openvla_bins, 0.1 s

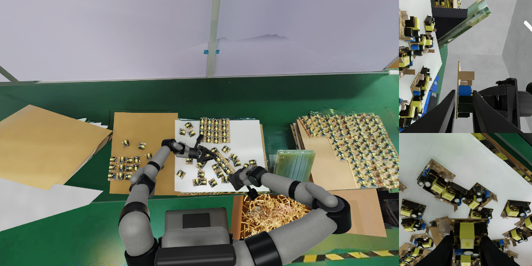R 176 226 1061, -16 20 97, -79 56 -25, 23. L 79 123 1124, 99 14 -7, 0 -43 -90, 16. Camera 1163, 1 -40 -91

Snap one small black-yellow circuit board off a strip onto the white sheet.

128 128 126 128 128 128 0 128 128 128 128 128 128 0
